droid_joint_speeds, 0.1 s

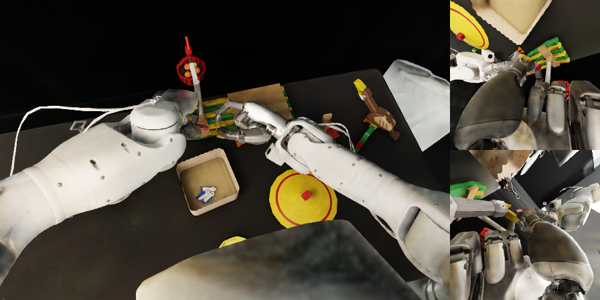R joints 58 -28 18 58 -67 -9 29, 545 -22 124, 5 96 -28, -100 5 0, 13, tips -50 -80 196, -48 -102 197, -28 -75 100, -8 -78 94, 10 -86 82. L joints 102 -27 -24 82 -69 3 -31, 549 28 139, 4 -18 -98, 100 5 3, 7, tips -42 88 190, -42 102 190, -26 77 97, -6 80 93, 13 86 84. Camera 180 34 788, 41 -8 -91, -20 -98 0

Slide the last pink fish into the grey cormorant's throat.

[0.00, 0.00, 0.00, 0.00, 0.00, 0.00, 0.00, 1.00, 0.000, 0.000, 0.000, 0.000, 0.000, 0.000, 0.000, 0.000, 0.000, 0.000, 0.000, 0.000, 0.000, 0.000, 0.000, 0.10, 0.10, -0.16, -0.04, 0.13, -0.11, 0.02, 1.00, 0.000, 0.000, 0.000, 0.000, 0.000, 0.000, 0.000, 0.000, 0.000, 0.000, 0.000, 0.000, 0.000, 0.000, 0.000]
